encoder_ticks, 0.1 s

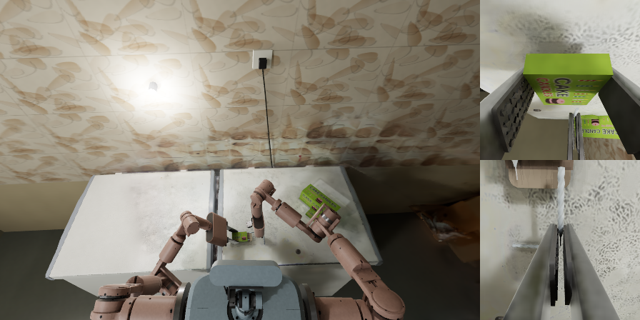R joints -27 101 36 -56 41 107 -43, 438 -75 48, 1 -7 -100, 100 10 1, 3. L joints -107 -97 126 -106 -34 92 -143, 412 48 33, 5 -66 -75, 100 8 0, 51. Camera -118 5 1244, 66 1 -75, 1 -100 -1
1741,3201,2452,1408,2511,3268,1553,3,828,945,3483,847,1662,3091,415,51

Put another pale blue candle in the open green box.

1738,3221,2448,1430,2498,3250,1557,0,828,945,3483,847,1662,3091,415,48
